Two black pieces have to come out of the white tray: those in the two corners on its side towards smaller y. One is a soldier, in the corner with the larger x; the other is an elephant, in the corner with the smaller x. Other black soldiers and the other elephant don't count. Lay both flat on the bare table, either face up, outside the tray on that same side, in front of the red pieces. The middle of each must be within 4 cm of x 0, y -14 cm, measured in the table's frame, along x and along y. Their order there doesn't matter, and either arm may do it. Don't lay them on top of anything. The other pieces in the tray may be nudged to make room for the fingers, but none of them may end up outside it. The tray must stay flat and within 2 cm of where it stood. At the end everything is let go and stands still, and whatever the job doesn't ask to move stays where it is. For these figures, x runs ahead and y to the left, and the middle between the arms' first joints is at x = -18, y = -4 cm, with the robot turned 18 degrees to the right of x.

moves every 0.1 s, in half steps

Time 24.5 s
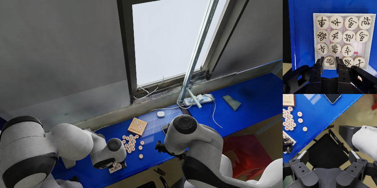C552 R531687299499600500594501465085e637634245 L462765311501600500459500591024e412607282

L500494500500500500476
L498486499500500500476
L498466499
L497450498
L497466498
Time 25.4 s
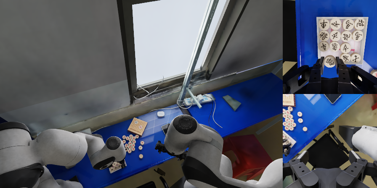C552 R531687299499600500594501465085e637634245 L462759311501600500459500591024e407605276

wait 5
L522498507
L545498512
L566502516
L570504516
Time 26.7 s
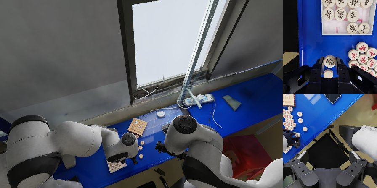C552 R531687299499600500594501465085e637634245 L482759316501600500459500591024e416609284

L525518506
L512520503
L509522501
L510514504
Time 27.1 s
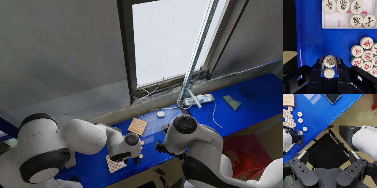C552 R531687299499600500594501465085e637634245 L484763317500600500459500591024e420612288

L506512502
L502514501
L503518499
L503512499
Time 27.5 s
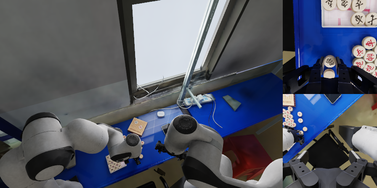C552 R531687299499600500594501465085e637634245 L485765317500600500459500591024e421613289

L503508499
L502506501
L502506501500500500514
L502504501500500500514
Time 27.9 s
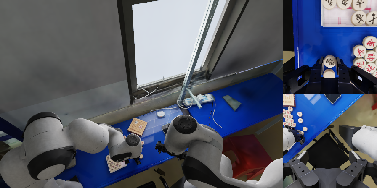C552 R531687299499600500594501465085e637634245 L485766317500600500459500591027e422614290

L500504500500500500514
L500502500500500500507
hold
hold
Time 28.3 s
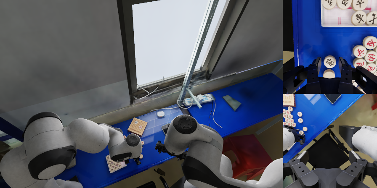C552 R531687299499600500594501465085e637634245 L485766317500600500459500591038e422614290

hold
L500488500
L500474500
L498452499500500500540
L495440497499500502540
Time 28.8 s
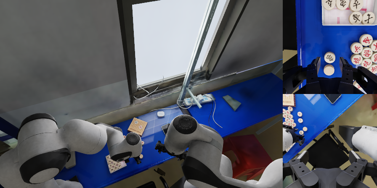C552 R531687299499600500594501465085e637634245 L485760318501600501459500591046e418611286

L495424497499500502540
L498412496499500502535
L498420496500500500526
L495436497500500500517
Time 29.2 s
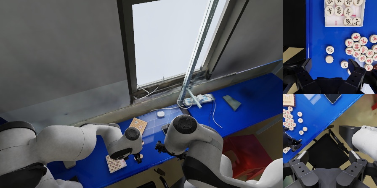C552 R531687299499600500594501465085e637634245 L486745318500600501459499591077e409605276

L495474497497500501508
L495494497
L497502498
hold
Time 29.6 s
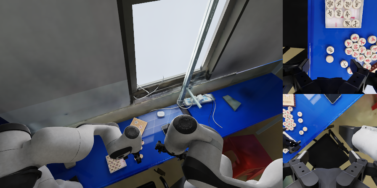C552 R531687299499600500594501465085e637634245 L485742317500600500459500591085e407605274

hold
hold
hold
hold
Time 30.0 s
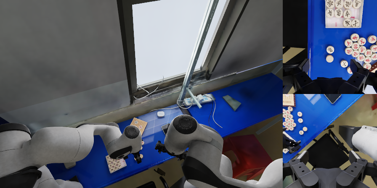C552 R531687299499600500594501465085e637634245 L485741317500600500459500591085e407605274

hold
hold
hold
hold
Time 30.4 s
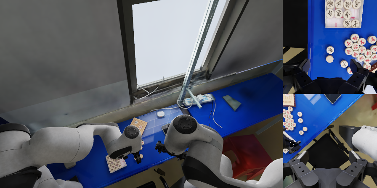C552 R531687299499600500594501465085e637634245 L485741317500600500459500591085e407605274

hold
hold
hold
hold
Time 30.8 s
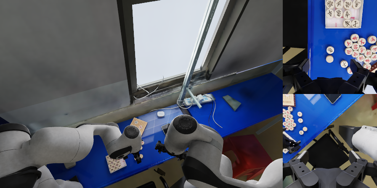C552 R531687299499600500594501465085e637634245 L485741317500600500459500591085e407605274

hold
hold
hold
hold
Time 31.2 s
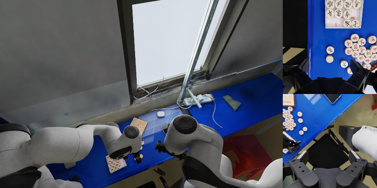C552 R531687299499600500594501465085e637634245 L485741317500600500459500591085e407605274

done
